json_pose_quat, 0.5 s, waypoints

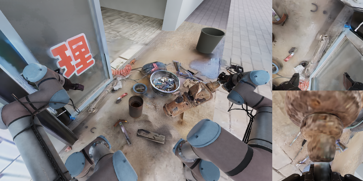R 544 -585 397, 68 -10 -72, 60 65 47, 26. L 383 449 419, 49 -1 -87, 0 100 -1, 87. Camera -100 52 981, 66 0 -75, 3 -100 3
{"right": {"position": [0.544, -0.585, 0.397], "rotation": [0.354, 0.405, 0.836, 0.110], "gripper": 0.026}, "left": {"position": [0.383, 0.449, 0.419], "rotation": [0.256, -0.001, 0.967, -0.005], "gripper": 0.087}}

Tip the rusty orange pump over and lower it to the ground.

{"right": {"position": [0.552, -0.624, 0.364], "rotation": [0.324, 0.425, 0.832, 0.151], "gripper": 0.000}}
